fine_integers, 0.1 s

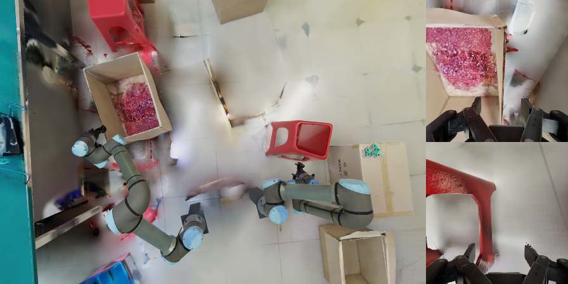R 165 -583 251, 24 -11 -97, -85 45 -26, 81. L 802 739 423, 50 4 -87, -7 100 0, 68. Camera 485 86 1799, 3 -6 -100, -24 -97 5
16501,-58266,25072,-15372,25438,-3241,8111,80177,73851,42336,-899,26169,288,6801

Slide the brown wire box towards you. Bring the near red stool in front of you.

16108,-58784,23773,-15677,25335,-3616,8160,81044,74771,41378,-1001,26168,309,6825
